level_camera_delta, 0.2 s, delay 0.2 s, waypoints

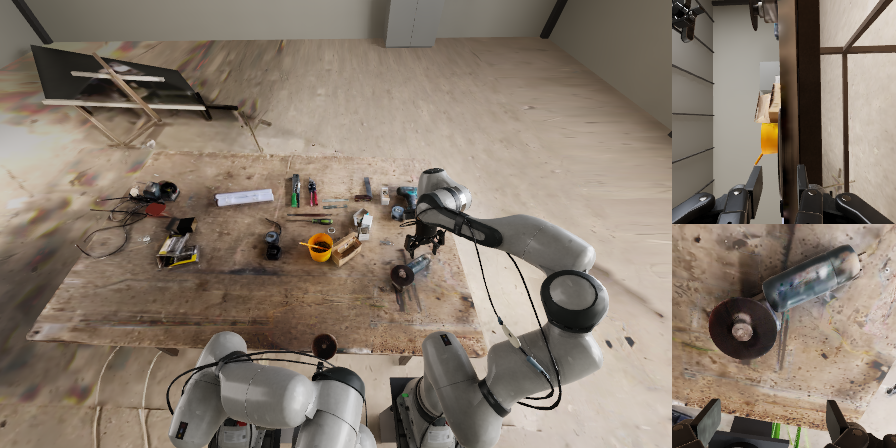R 331 925 578, 6 94 -34, 99 0 17, 89. L -71 1152 233, 19 0 98, -1 100 0, 32. Camera 1149, -1 78 63, 100 1 0

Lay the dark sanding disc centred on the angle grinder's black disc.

R501500500500500501499 L503499510500500500501
